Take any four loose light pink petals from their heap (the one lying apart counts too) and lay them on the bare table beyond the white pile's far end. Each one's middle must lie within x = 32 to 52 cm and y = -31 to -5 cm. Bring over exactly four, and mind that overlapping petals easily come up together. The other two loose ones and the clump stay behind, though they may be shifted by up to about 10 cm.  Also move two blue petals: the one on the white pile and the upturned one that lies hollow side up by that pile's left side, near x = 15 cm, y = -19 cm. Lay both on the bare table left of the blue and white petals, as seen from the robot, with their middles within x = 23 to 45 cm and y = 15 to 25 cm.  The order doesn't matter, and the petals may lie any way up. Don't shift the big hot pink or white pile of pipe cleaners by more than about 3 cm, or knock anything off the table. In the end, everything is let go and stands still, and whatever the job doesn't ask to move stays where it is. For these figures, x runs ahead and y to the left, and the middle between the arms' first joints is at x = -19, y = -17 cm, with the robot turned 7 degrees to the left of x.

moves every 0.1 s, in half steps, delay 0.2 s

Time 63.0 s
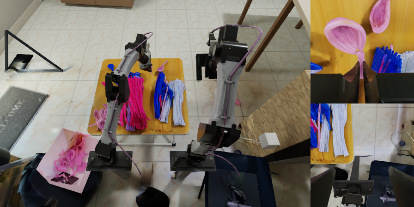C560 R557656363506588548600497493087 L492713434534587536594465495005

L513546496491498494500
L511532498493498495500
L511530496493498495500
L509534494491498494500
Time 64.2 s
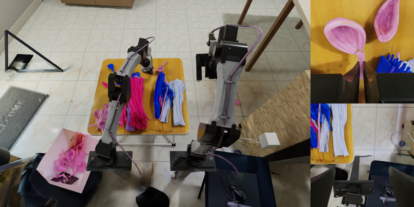C560 R557656363506588548600497493087 L494722434535588533594465496005

L505512495495498495500
L505512497
L501514494
L499512496
L499508496
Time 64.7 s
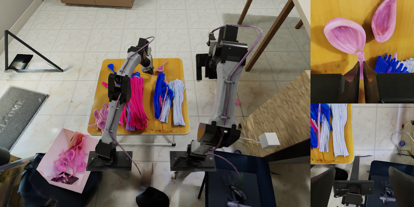C560 R557656363506588548600497493087 L495722434536587532593463497005

L498506498
L496506497
L496506497
L498504500
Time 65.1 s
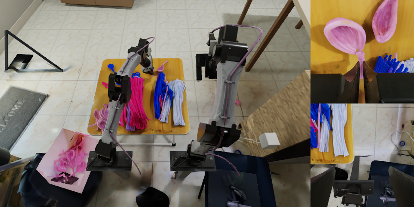C560 R557656363506588548600497493087 L495723434537588532593462497005

hold
L500496502
L500496502
L499494504
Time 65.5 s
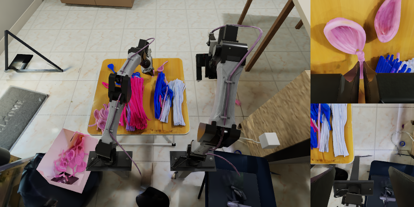C560 R557656363506588548600497493087 L495724433536588531593463498005

L500496502
L500496502
L500496502
L500496502
L500496502
L500496502
L500496502502500500514
L500496502502500500513
L498496502502500500509
hold
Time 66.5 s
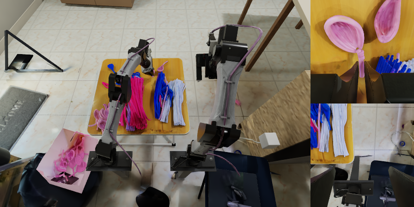C560 R557656363506588548600497493087 L495724434536588531593463497017

hold
L498496498
L493470495
L488446489
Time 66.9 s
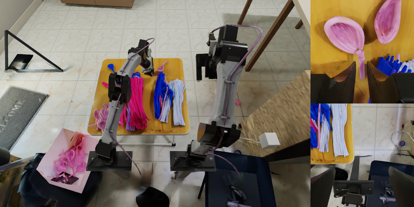C560 R557656363506588548600497493087 L495724434536588531593463497017

L489420484504498501500
L494390487511498498500
L503372484513494498500
L508372481513490498500
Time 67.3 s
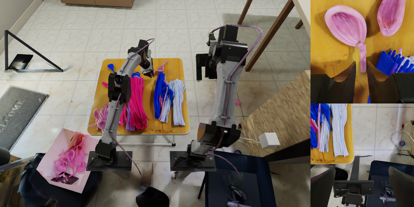C560 R557656363506588548600497493087 L494722431535589528593464499017

L521394467506488501500
L535412454501486504500
L546432440495486507500
L549444436494484509500
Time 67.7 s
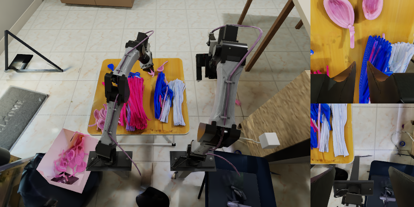C560 R557656363506588548600497493087 L495706426533589531594465502017

L547452438496482509500
L543458437498482508500
L540468432498480508500
L540474432499480506500
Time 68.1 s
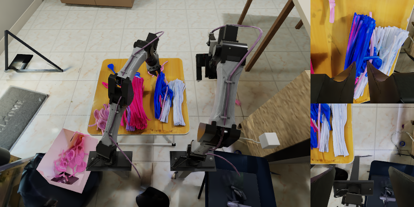C560 R557656363506588548600497493087 L505703414527593526595470508017

L541482435501480506500
L541486437503482505500
L524482460504484503500
L519488467504484503500
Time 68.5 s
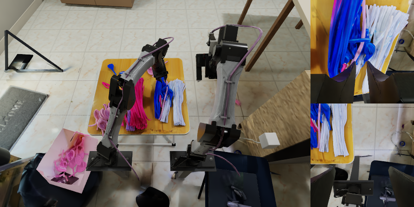C560 R557656363506588548600497493087 L512704402521595524596475515017

L516492472504486503500
L516496472504486503500
L517490477506490501500
L512492488506492501500
